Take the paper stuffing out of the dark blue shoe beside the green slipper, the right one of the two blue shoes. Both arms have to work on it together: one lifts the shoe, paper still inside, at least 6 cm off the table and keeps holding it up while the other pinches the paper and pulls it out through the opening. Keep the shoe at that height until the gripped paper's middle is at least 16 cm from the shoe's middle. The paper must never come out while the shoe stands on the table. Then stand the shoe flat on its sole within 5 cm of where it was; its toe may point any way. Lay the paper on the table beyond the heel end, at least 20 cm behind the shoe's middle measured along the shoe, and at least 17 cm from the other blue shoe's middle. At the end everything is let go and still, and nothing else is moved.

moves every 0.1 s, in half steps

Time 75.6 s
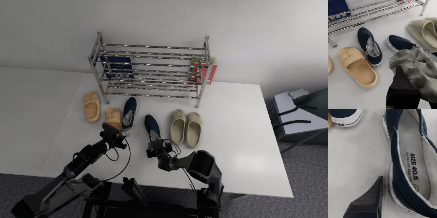C557 R496756349478570568595499532096 L452708347538562568587501451028

R505454486506508502500
R506428481512508505500 L507502495500504500500
R507410480516508506500 L515502492500506500500
R509404481519506506500 L522504490501510498500
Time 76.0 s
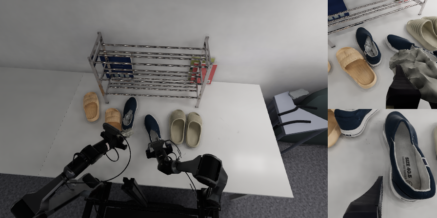C557 R496746346478565572596500529096 L453709346539563567586500449028

R509430487514506502500 L517502493501506498500
R528436495514508502500 L529504488503512497500
R545434500514512502500 L544506480504520495500
R557424502517514505500 L558508476505526497500
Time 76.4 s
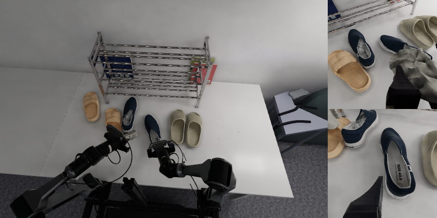C557 R498737345480560577596499526096 L457710344544562565583500444028

R570434508519518503500 L563508473507528495500
R579446513517520502500 L566508470507530495500
R586456517514520502500 L566508470507530495500
R563468513511514502500 L547506480505520497500
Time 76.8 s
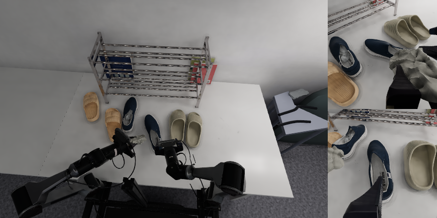C557 R509728345485553583598499518096 L468712339556559558573500431028

R566474516511514502500 L548506478505520494500
R575474518511516502500 L554508475505522494500
R588470521514518502500 L565512469505528494500
R565474517511514502500 L548506478504520495500
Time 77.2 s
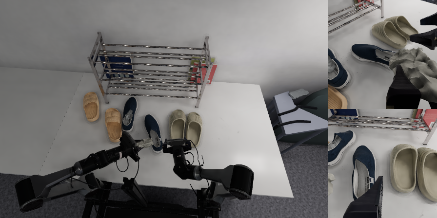C557 R522725348493549587600498510096 L477715335565557551562500421028

R566476516514512502500 L550510477504522495500
R573476517516512503500 L556514472504524495500
R589474517517514502500 L567518463505530494500
R565478514514512502500 L551512473504522493500
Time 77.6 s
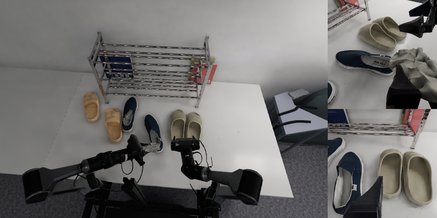C557 R534723350498544590600498503096 L486718330572555542551501414028

R558478513511510502500 L550518470502522494500
R559478512511510502500 L556524467502526494500
R566478513513510501500 L565532459502530494500
R543484509510506501500 L567538457502532494500
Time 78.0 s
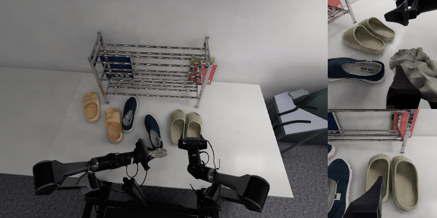C557 R544721351504539592600497497096 L495724325578554532538501407028

R520488504506502502500 L564542458502532494500
R505490504 L564546458501530493500
R502492501 L543530469502522494500
R502492501 L539534473502520494500
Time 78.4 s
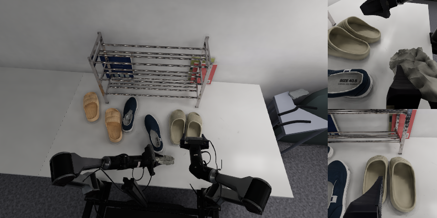C557 R545721352504538592600498497096 L504731319583552520524499403028

R502492501 L542544473501522496500
R502494501 L546554472501524496505
L538536478504520495500
L529528485504514495500
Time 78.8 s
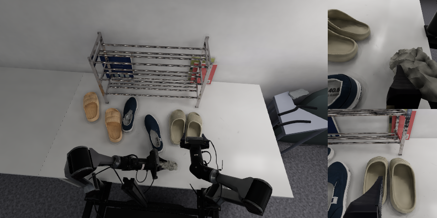C557 R546720352503537593600498497096 L509741315584553511514498401027

L524522491502510494500
L518524495502506494500
L515520498502504494500
L514514499502504494500
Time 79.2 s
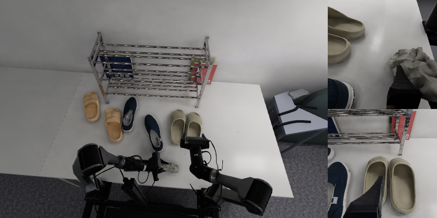C557 R546720352503537593600499497096 L511746314585552507510499400027

L511512499
L507504501
L506504502
L505506504
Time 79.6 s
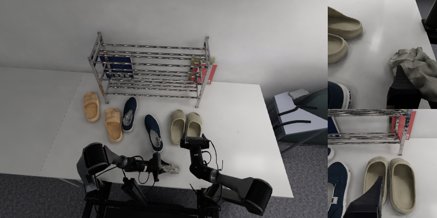C557 R546720352503537593600499497096 L512749313586551506508499400027

L503510505
L502510504
L502504504
L500500506
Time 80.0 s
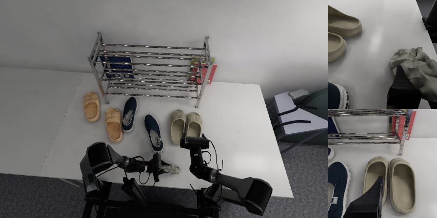C557 R546720352503537593600499497096 L512751313586551506508499400027

L499496504
L499496504
L499496504
L499496504
L499496504
L500496503
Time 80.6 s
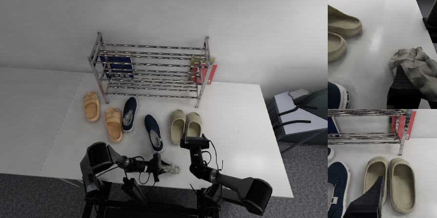C557 R546720352503537593600499497096 L512751313586551506508499400027

L500496503
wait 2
L500498500502500501539
L500498500502500501539
L500498500502500501526
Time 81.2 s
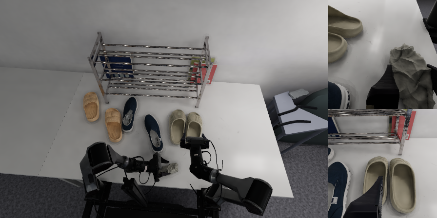C557 R546720352503537593600499497096 L512750314586550507508499400062

L499500502499500502506
hold
hold
hold
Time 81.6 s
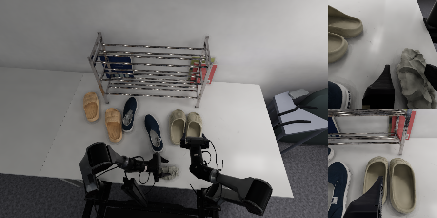C557 R546720352503537593600499497096 L512750314586551507509499400065

L500486500
L498472499
L496446502501500496500
L493430505501500493500
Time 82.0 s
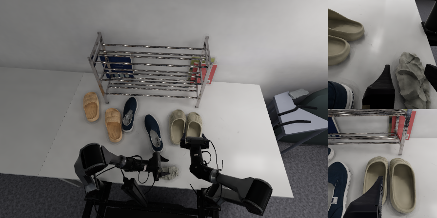C557 R546720352503537593600499497096 L512745314586550507509499400065

L489420509501498490500
L487420512501498490500
L487428515502498491500
L485436517502498491500
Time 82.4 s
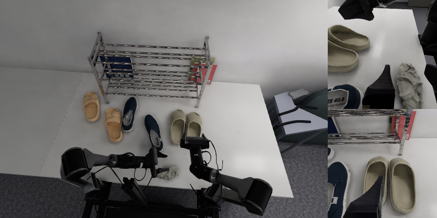C557 R546720352503537593600499497096 L509732316589545509510500401065

L492458512502498494500
L499476507
L505490504
L505494504
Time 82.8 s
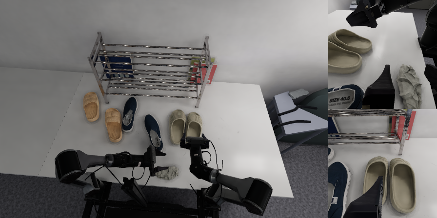C557 R546720352503537593600499497096 L508729317589544510511500401065

L505494504
L505492504
L506494502
L504496501
hold
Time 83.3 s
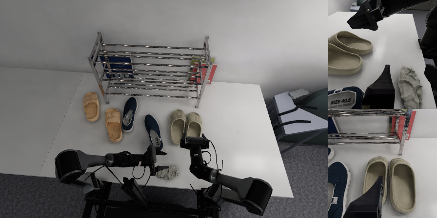C557 R546720352503537593600499497096 L509728317590543510511501401065

hold
hold
hold
hold
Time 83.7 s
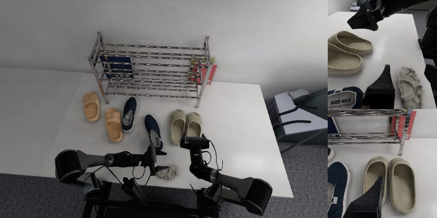C557 R546720352503537593600499497096 L509728317590543510511501401065

hold
hold
hold
hold
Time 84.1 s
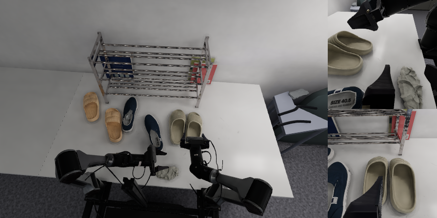C557 R546720352503537593600499497096 L509728317590543510511501401065

hold
hold
hold
hold
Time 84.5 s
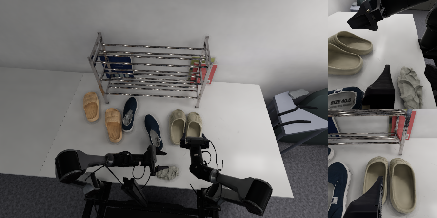C557 R546720352503537593600499497096 L509728317590543510511501401065

done
